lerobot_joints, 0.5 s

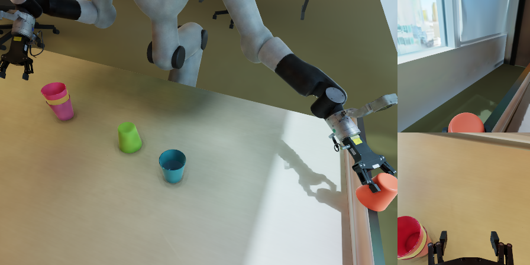R joints -7 24 21 -115 4 55 37, 464 -329 158, 78 22 -59, 27 -96 0, 69. L joints -19 38 -37 -41 -15 5 -13, 447 813 124, 74 62 -25, 64 -77 0, 60. Camera 919 454 619, -67 -19 -72, -33 94 5
{"right_j1.pos": -7.4, "right_j2.pos": 23.6, "right_j3.pos": 21.5, "right_j4.pos": -115.4, "right_j5.pos": 4.3, "right_j6.pos": 55.0, "right_j7.pos": 37.2, "right_grip.pos": 100, "left_j1.pos": -18.6, "left_j2.pos": 38.1, "left_j3.pos": -36.5, "left_j4.pos": -40.7, "left_j5.pos": -14.8, "left_j6.pos": 4.6, "left_j7.pos": -13.0, "left_grip.pos": 87}

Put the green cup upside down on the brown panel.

{"right_j1.pos": -7.4, "right_j2.pos": 23.6, "right_j3.pos": 21.5, "right_j4.pos": -115.4, "right_j5.pos": 4.3, "right_j6.pos": 55.0, "right_j7.pos": 37.2, "right_grip.pos": 100, "left_j1.pos": -8.7, "left_j2.pos": 34.5, "left_j3.pos": -41.7, "left_j4.pos": -60.8, "left_j5.pos": -17.1, "left_j6.pos": 15.8, "left_j7.pos": -10.6, "left_grip.pos": 100}
